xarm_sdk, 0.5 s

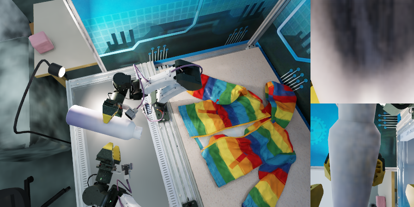R -263 106 218, 48 88 0, 2 -1 -100, 93. L -262 205 241, -51 -86 3, 11 -3 99, 84. Camera -119 -15 922, 10 35 -93, 96 -27 0
right.set_servo_cartesian([-262.6, 106.4, 218.2, -90.2, -1.3, -28.9])
right.set_gripper_position(850)
left.set_servo_cartesian([-262.3, 204.9, 241.2, 88.3, 6.4, -30.6])
left.set_gripper_position(767)

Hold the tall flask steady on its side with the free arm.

right.set_servo_cartesian([-263.0, 106.5, 218.0, -90.3, -1.5, -28.9])
left.set_servo_cartesian([-267.9, 203.3, 215.6, 90.5, -0.3, -29.2])
left.set_gripper_position(387)
